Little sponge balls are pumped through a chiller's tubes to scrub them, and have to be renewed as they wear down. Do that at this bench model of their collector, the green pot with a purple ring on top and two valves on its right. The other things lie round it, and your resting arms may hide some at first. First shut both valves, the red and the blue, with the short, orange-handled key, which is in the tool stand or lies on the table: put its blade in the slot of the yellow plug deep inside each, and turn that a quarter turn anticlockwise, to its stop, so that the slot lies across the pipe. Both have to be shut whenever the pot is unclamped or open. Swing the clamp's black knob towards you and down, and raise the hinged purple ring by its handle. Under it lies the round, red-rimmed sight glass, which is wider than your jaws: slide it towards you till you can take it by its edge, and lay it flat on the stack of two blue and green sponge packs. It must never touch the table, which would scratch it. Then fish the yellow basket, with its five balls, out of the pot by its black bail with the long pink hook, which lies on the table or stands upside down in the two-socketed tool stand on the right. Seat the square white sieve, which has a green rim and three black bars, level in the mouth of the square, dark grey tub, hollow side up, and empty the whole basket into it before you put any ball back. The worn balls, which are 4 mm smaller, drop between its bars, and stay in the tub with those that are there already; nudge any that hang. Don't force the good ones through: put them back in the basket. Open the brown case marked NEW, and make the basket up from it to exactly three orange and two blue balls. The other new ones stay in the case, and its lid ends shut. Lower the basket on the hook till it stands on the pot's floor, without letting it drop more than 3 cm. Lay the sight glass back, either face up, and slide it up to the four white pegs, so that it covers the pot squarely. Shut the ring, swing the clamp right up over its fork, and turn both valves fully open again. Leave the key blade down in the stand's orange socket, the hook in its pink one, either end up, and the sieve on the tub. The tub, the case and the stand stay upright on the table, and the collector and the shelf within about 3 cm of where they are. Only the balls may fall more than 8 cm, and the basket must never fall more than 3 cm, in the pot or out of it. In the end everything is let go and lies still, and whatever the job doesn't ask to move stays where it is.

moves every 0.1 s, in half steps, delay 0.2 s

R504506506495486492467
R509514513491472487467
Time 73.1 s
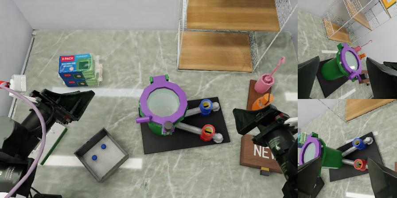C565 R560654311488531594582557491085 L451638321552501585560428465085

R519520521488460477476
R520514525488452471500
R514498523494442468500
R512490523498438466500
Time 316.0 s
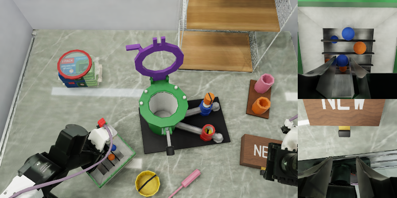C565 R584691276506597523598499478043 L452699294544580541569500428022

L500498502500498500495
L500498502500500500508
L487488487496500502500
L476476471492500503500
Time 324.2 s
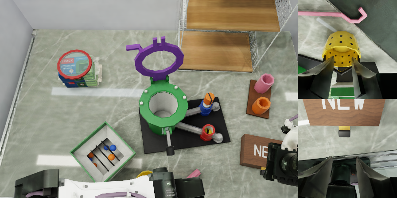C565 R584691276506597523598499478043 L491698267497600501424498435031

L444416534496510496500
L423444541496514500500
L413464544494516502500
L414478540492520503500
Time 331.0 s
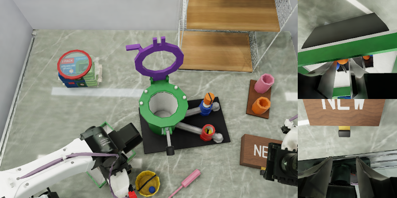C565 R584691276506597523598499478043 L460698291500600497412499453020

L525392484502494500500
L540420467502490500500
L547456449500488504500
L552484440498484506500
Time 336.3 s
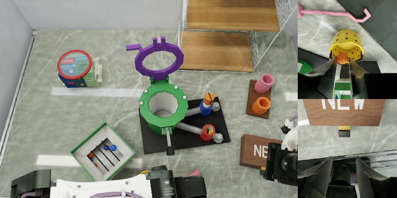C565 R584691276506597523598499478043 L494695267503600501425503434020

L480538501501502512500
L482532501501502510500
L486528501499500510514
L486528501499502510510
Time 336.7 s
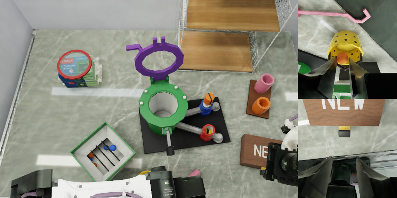C565 R584691276506597523598499478043 L494697267503600501425503434020

L486528501499502510507
L486528501499502510500
L486526501499500508500
L488522501501500508500
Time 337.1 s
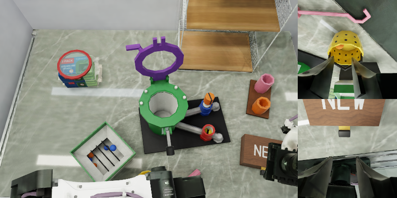C565 R584691276506597523598499478043 L494697267502600501424502435031

L494510500
hold
hold
hold
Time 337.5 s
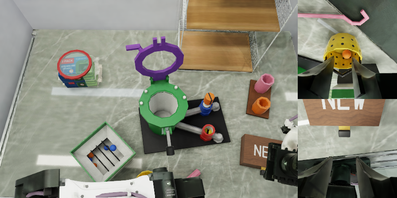C565 R584691276506597523598499478043 L492700267499600501424500435030

hold
hold
hold
L492468499498500502500
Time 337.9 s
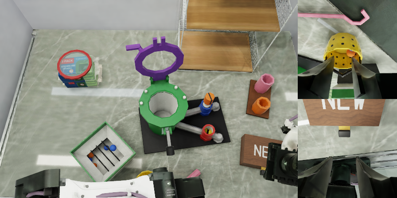C565 R584691276506597523598499478043 L492700267499600501424500435030

L484440497498500506500
L494400500498496498500
L508368503499492488500
L495386512499478482506
L469414520497464480506
L446450526495452484505
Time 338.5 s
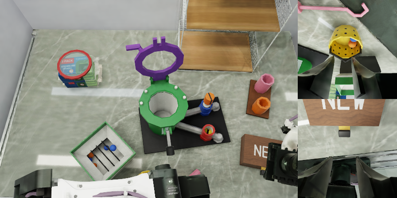C565 R584691276506597523598499478043 L495690268501600501424502434031

L440470530493444486500
L441480524493444484500
L451482521493444482500
L455480521493444478500
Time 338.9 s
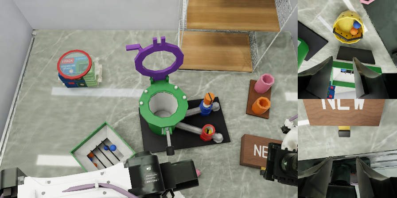C565 R584691276506597523598499478043 L489682272509600503439508421036

L463478522494442474500
L468482524494442472500
L470482524494444472500
L474486526494444470500
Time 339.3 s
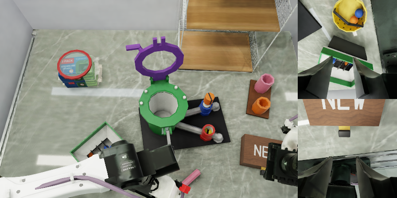C565 R584691276506597523598499478043 L480680277514599505462510408036

L476488526494444470500
L476494526496444470500
L478496528496446470500
L478500528496446468500
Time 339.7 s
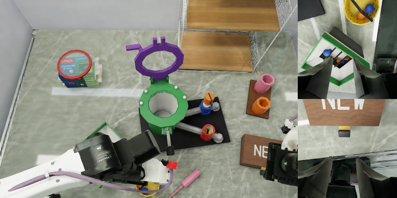C565 R584691276506597523598499478043 L474679281521597510488512401036

L478502530496446468500
L478504530496446468500
L480504529498446468500
L480506531498446468500
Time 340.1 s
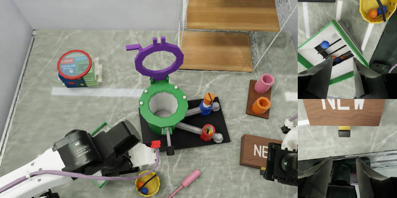C565 R584691276506597523598499478043 L468680285527595516516512402036

L480504531498448468500
L482502537500448468500
L485500541504448466500
L491510545504450468500
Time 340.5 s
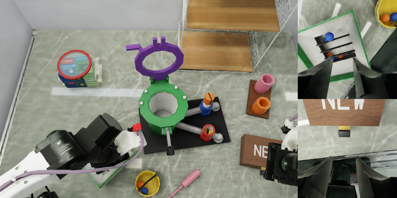C565 R584691276506597523598499478043 L461682290531592524545508411036

L495518544504454470500
L504514538504466476500
L516516529503478480500
L524512523503490484500
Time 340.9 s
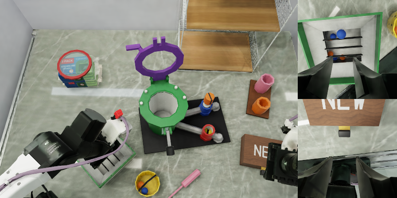C565 R584691276506597523598499478043 L456687295532589531565503424036

L523514519503494488500
L519516515501496490500
L519516515501496490500
L517514513501496492500
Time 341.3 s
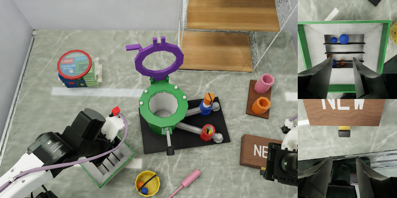C565 R584691276506597523598499478043 L457689296533589532567502426036

L519514513501496492500
L517514513499496492500
L515510513501496492500
L513504511501496492500
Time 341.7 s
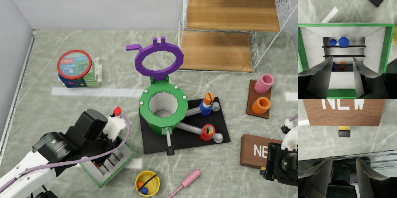C565 R584691276506597523598499478043 L458692297533589532568501426036

L515500509501498492500
L513496509501498492500
L513496509501498492500
L513496509503498492500
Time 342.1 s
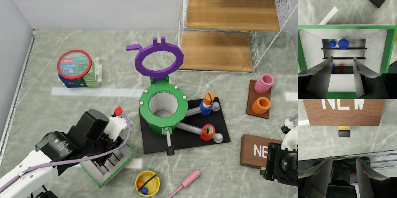C565 R584691276506597523598499478043 L458693297533589532568501427036

L512496507501498492500
L508498503502498494500
L504500502
hold
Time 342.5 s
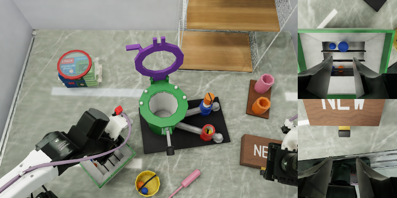C565 R584691276506597523598499478043 L459693298535588533568500427036

hold
hold
hold
L500502504502500500500
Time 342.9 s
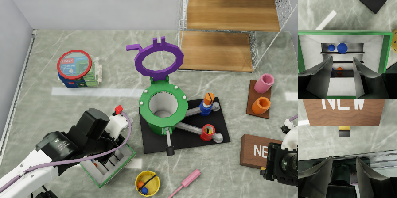C565 R584691276506597523598499478043 L460693298536587533569499427036

L503504510506500498500
L505508512
L507512512
L507508512
L509510511
L509514511
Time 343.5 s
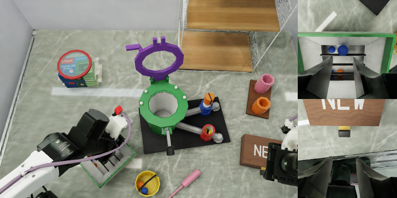C565 R584691276506597523598499478043 L460694299537587534569499428036

L507514510
L507514508
L507514510
L507512508
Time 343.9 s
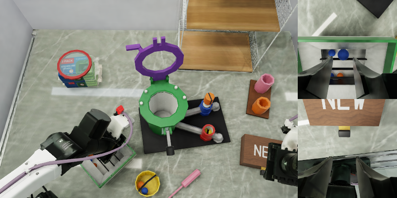C565 R584691276506597523598499478043 L461696300537586534569499428036

L506514506500500502500
L504516504498500502500
L504516502
L500512500
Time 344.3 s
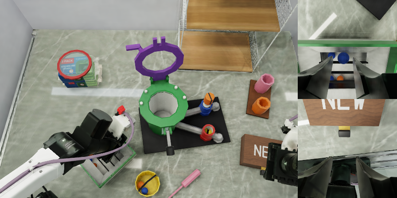C565 R584691276506597523598499478043 L462698301537586534569499428036

L500508498498500502500
L502500500500500502495
L502498500500502502495
L502498500500502502495
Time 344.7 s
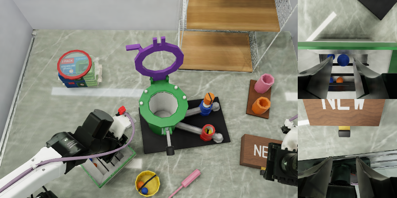C565 R584691276506597523598499478043 L462700301536587534569499428035

L500498502500500502495
L500498500500502502495
L502498500500502502495
L500498500500502502495
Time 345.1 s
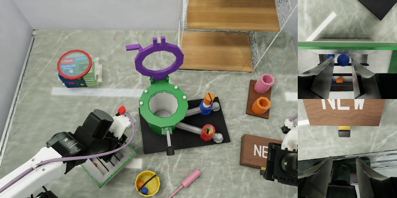C565 R584691276506597523598499478043 L462700301536587534569499428029

L500498502500500502495
L500498502500500502495
L500498502500500502495
L500496502500500502495
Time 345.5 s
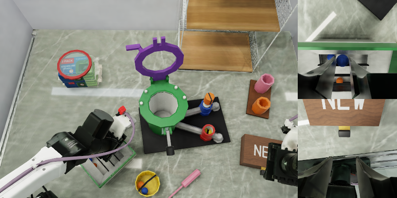C565 R584691276506597523598499478043 L462700301536587534569499428022

L498496502500500502495
L500496500502500500495
L500496500502500500495
L500496500502500500508
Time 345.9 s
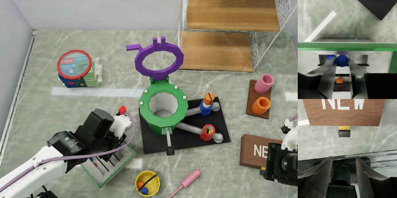C565 R584691276506597523598499478043 L462700301536587533569499428020

hold
hold
hold
hold
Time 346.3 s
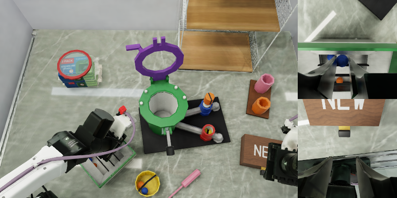C565 R584691276506597523598499478043 L462700301536587533569499428021

L489484487498500502500
L478472473494500504500
L467438458494504506500
L461412448494508506500
L481422449497524512500
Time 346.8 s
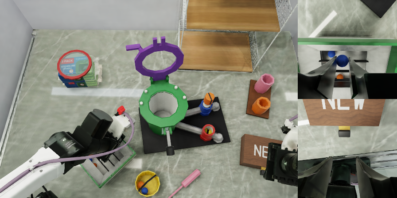C565 R584691276506597523598499478043 L461697299535588533569500428021

L501446450495538518500
L517480449492548525500
L521496453490552529500
L521492461494550528500
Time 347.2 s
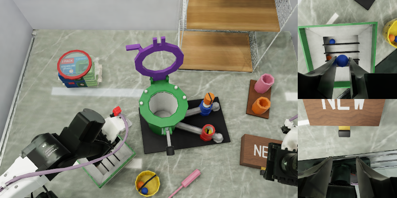C565 R584691276506597523598499478043 L461682293537588530559503419021

L526484466498552526500
L528482468498552524500
L528484468498552524500
L528486470498552524500
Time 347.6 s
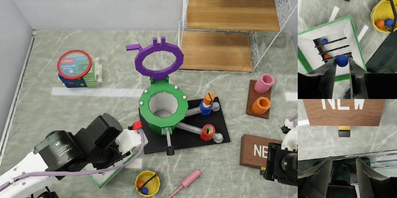C565 R584691276506597523598499478043 L465680288534592521539507408021

L530488470500552524500
L532492470499552522500
L534498472499552522500
L532508472499552522500
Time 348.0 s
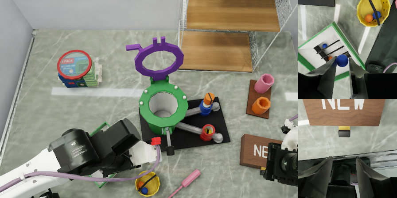C565 R584691276506597523598499478043 L472675283529595513510510401021

L534516472500552524500
L532524470500554524500
L532528470500554524500
L530532470500554524500
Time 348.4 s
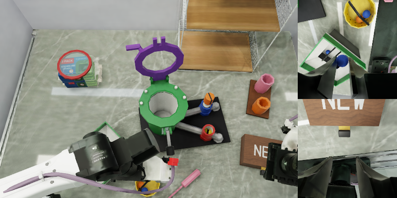C565 R584691276506597523598499478043 L478675279524597508487511401021

L530534472500552524500
L530534472500552524500
L530534472500554524500
L528532472500552524500
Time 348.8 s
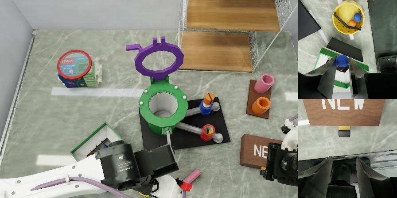C565 R584691276506597523598499478043 L483679274516599503461509408021

L522530474499548522500
L517526479499540520500
L511524485499532518500
L507520489497526514500
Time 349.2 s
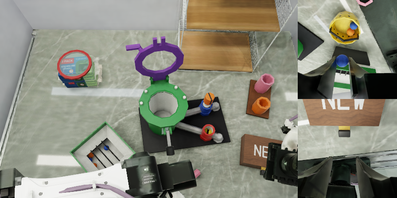C565 R584691276506597523598499478043 L490683269508600501438506422021

L507518489497522514500
L505518490497520512500
L505518488497518512500
L505520488497518512500
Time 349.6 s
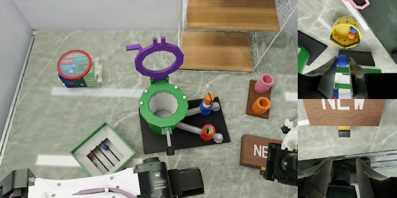C565 R584691276506597523598499478043 L492684269505600501431504428021

L499518490499514512500
L496516494499510510500
L492514497499506510500
L492512497497504510500
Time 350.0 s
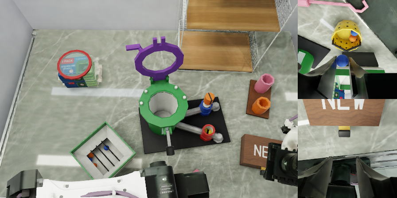C565 R584691276506597523598499478043 L494685267503600501426503433021

L490512497497502510500
L490512497497502510500
L490512497497502508500
L492508497496502506500
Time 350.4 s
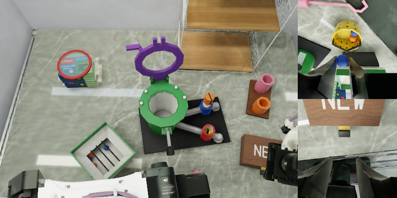C565 R584691276506597523598499478043 L494686267501600501425502434021

L496504498
L496502498
hold
hold
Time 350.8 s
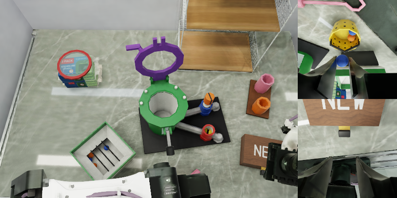C565 R584691276506597523598499478043 L493687267499600501424500435021

hold
hold
hold
hold
